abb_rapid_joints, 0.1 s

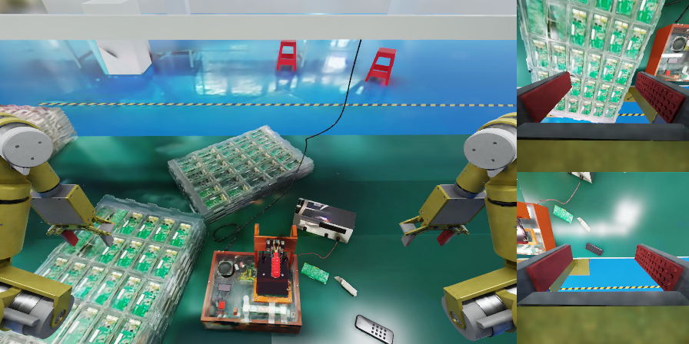R joints -57 84 -109 116 25 -144 -147, 411 -431 366, 0 -1 -100, 2 -100 1, 83. L joints -122 -84 108 -116 -25 144 -32, 406 435 360, -2 0 -100, 0 -100 0, 83. Torso joints 402. Base. Camera 59 -1 941, 73 0 -68, 1 -100 0
T_ROB_R: MoveAbsJ [-57.3,83.7,-109.2,116.3,25.1,-143.6,-147.1], vmax, fine, tool0;
T_ROB_R: g_MoveTo 83.0;
T_ROB_L: MoveAbsJ [-121.9,-83.8,107.7,-116.0,-24.7,143.8,-32.3], vmax, fine, tool0;
T_ROB_L: g_MoveTo 83.0;
Set_torso [402.0];
Set_base [0.0,0.0,0.0];

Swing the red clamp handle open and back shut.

Set_base [9.9,-2.4,0.0];
